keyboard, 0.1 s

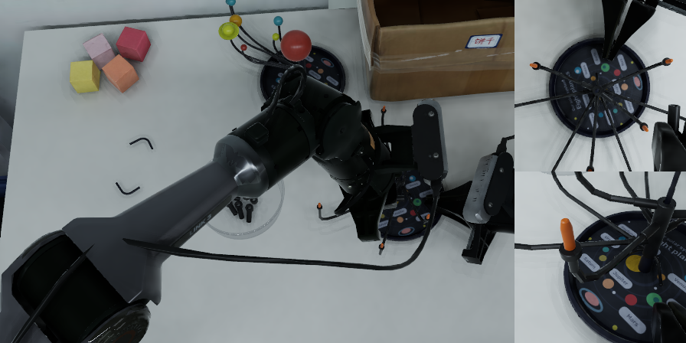R 144 868 332, -79 52 33, 38 0 92, 0. L 69 750 298, 33 94 1, -2 2 -100, 9. Camera 884, -10 91 41, 99 11 0

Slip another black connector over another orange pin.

R> d1 L> d9 f3 s2 e1 x9
